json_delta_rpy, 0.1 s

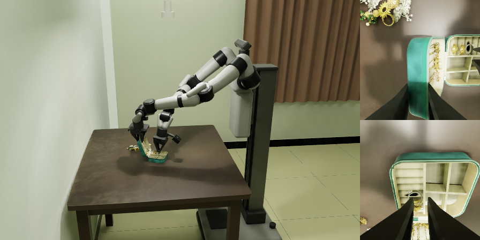R 477 143 50, 16 -2 -99, 33 94 3, 16. L 579 138 110, -6 -20 -98, -95 32 -1, 20. Camera 531 1799 831, -10 -93 -34, -99 10 0

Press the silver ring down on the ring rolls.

{"right": {"rotation": {"roll": -0.1, "pitch": -0.2, "yaw": 0.1}, "grip": 0.10}, "left": {"grip": 0.20}}
